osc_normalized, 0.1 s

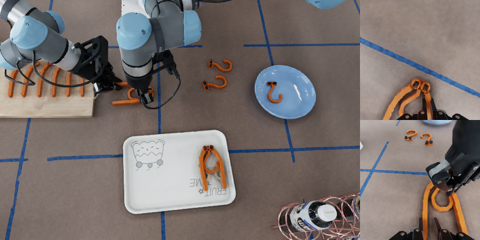R 362 -136 20, -2 57 -82, 100 3 0, 23. L 415 -57 18, 0 1 -100, 92 40 1, 11. Camera 857 -12 814, -41 8 -91, 7 100 6

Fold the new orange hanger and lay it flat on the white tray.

[0.000, 0.000, 0.000, -0.001, 0.002, 0.004, 0.45, 0.000, 0.000, 0.000, 0.000, 0.000, 0.000, 1.00]
